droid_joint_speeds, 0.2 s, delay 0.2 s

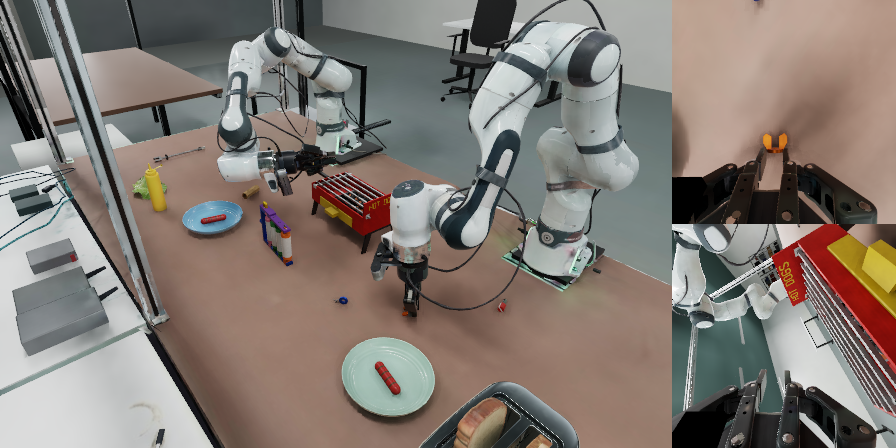R joints -7 55 42 -93 48 87 -12, 361 -56 248, -80 59 10, -34 -31 -89, 24. L joints -12 20 -2 -135 10 149 32, 465 413 20, -7 11 -99, -82 -57 0, 21. Camera 1126 908 806, -53 -65 -55, -78 63 0

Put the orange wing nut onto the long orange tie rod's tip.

[0.00, 0.00, 0.00, 0.00, 0.00, 0.00, 0.00, 0.72, 0.05, 0.00, -0.03, 0.00, -0.05, -0.01, 0.07, 1.00]
